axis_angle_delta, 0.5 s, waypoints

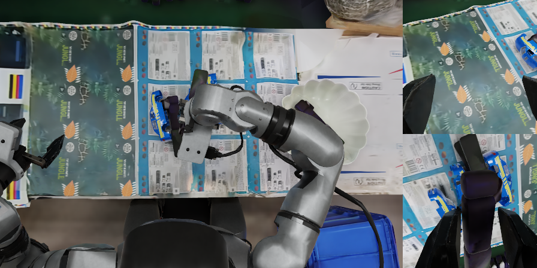R 254 -14 176, 0 16 -99, 21 97 16, 34. L 228 279 198, 73 -33 -60, -37 -93 6, 80. Camera 143 3 872, 12 -5 -99, 0 -100 5

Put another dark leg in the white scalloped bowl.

right position: 5.6 -4.5 -1.8; rotation: 0.12 0.17 -0.98 33.5; gripper: 0.0
left position: 0.0 0.0 0.0
